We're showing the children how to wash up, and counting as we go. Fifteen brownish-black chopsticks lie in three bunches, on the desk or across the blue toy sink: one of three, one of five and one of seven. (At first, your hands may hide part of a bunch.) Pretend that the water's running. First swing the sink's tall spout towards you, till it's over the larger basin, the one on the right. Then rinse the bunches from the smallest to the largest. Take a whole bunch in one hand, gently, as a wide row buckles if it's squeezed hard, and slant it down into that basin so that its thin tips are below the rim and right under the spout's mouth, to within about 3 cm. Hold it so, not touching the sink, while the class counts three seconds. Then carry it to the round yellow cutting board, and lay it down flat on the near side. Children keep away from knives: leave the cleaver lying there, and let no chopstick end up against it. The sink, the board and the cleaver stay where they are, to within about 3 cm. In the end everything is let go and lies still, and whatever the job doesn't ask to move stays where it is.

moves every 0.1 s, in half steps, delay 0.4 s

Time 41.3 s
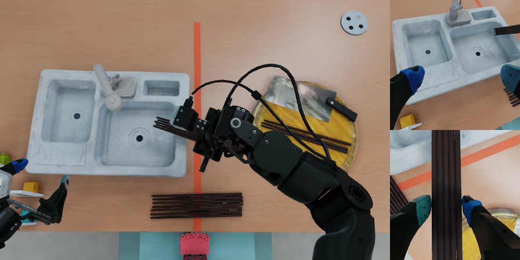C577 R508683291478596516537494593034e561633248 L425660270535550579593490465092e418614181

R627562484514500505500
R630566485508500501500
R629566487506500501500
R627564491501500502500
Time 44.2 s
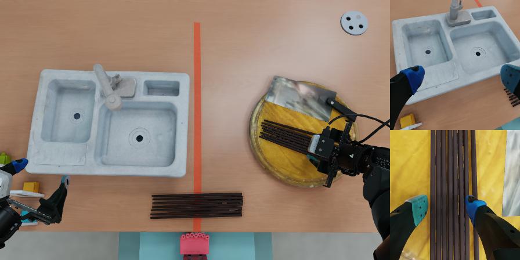C577 R575707288460585535534478591042e580628232 L425660270535550579593490465092e418614181

R377502436490480507521
R377508436488480507530
R374512436486478508520
R371510435487480509514
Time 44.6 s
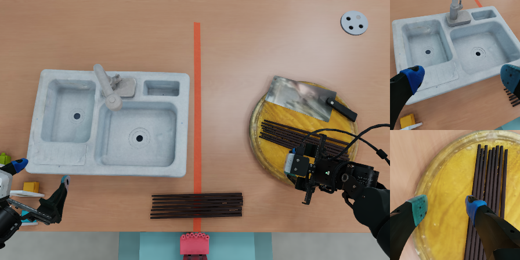C577 R555703277454583531525479595047e586624223 L425660270535550579593490465092e418614181

R377510436489480508505
R388508441490482507500
R401506446492484506500
R429504460495490504500
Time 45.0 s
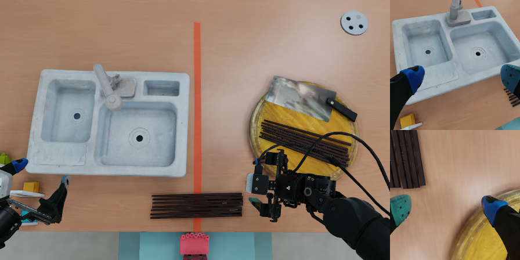C577 R531705265448584518512487598082e583628223 L425660270535550579593490465092e418614181

R450504469495492504500
R478504486
R494502495
R504504499
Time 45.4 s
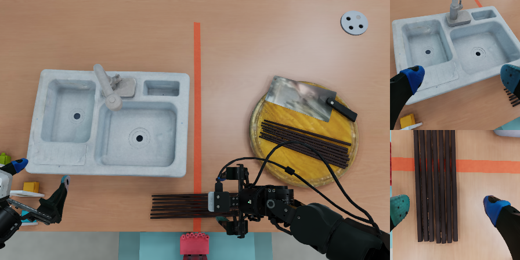C577 R510707255444582507501493600085e577635225 L425660270535550579593490465092e418614181

R503502498
R503502498
R503502498
hold
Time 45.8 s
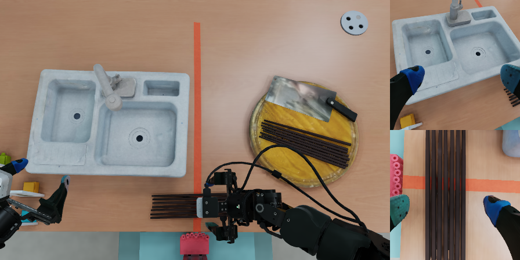C577 R505707252442582504499494600085e574638225 L425660270535550579593490465092e418614181

R502518496494500499500
R502534496490500500500
R500540497492500499500
R501540502
R500530503
R501522502
R500512503500500500488e490510493
R500508503500500500488e491510491
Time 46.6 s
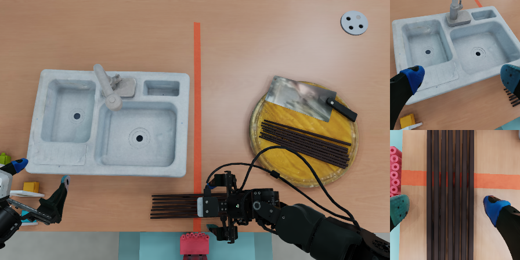C577 R506714251443582500499499600085e572640226 L425660270535550579593490465092e418614181

R504508502499502498463
R506506501500502497469
R507506500500500497483
R508506497
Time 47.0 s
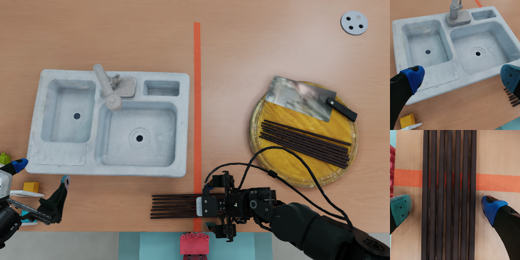C577 R504717251442581499498500600074e570642226 L425660270535550579593490465092e418614181

R508496497
R506486498
R503466498502500499500
R498450501504502502506
